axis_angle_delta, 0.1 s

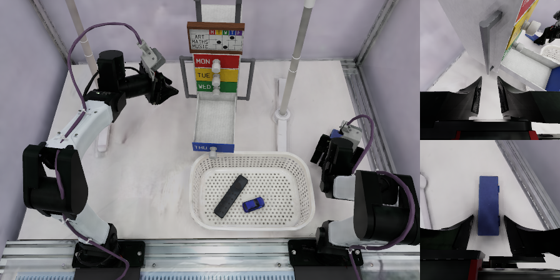R 300 -386 26, 76 -38 -53, -44 -90 1, 76. L 435 126 236, 51 -81 -28, -85 -52 -3, 36. Camera -175 0 944, 51 2 -86, 0 -100 -2

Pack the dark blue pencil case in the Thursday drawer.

right position: 0.7 -0.3 -0.3; rotation: -0.23 -0.93 0.29 1.4; gripper: 7.5
left gripper: 3.6
